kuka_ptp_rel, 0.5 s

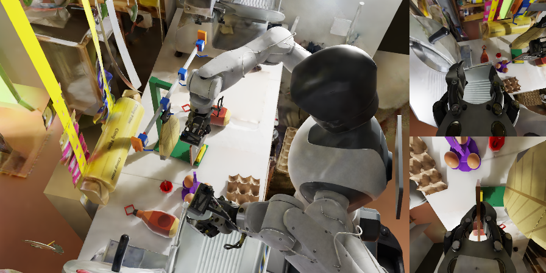R joints 29 -68 -10 -79 18 -25 78, 460 -25 167, 5 26 -96, 99 -13 1, 8. L joints 28 35 -77 -125 -42 15 -55, 352 343 409, 81 -10 -57, -12 -99 0, 51. Camera 239 700 1335, 14 -53 -84, -97 -26 1

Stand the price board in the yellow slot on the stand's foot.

R: PTP_REL {A1 3.14, A2 -1.09, A3 -5.32, A4 0.35, A5 2.76, A6 -0.85, A7 -3.54}
R: GRIP(0.0)
L: GRIP(51.5)
